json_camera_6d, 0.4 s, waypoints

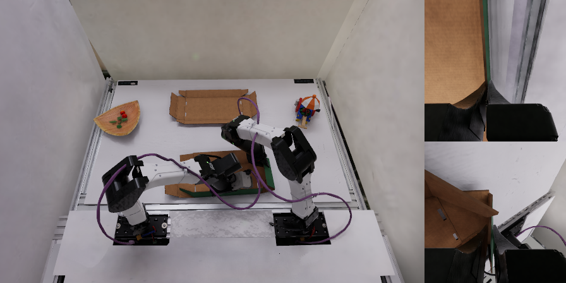R 225 94 974, 64 37 67, 76 -36 -53, 7. L 37 201 933, 40 47 79, 6 85 -53, 2. Camera 937, -1 -51 -86
{"right": {"position": [0.225, 0.094, 0.974], "rotation": [-0.046, -0.855, 0.517, 0.763, -0.364, -0.534], "gripper": 0.007}, "left": {"position": [0.037, 0.201, 0.933], "rotation": [0.915, -0.256, -0.310, 0.058, 0.847, -0.528], "gripper": 0.002}}

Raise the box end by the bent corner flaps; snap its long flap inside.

{"right": {"position": [0.222, 0.086, 0.971], "rotation": [-0.056, -0.866, 0.497, 0.844, -0.307, -0.441], "gripper": 0.019}, "left": {"position": [0.037, 0.201, 0.933], "rotation": [0.915, -0.257, -0.311, 0.058, 0.847, -0.529], "gripper": 0.000}}
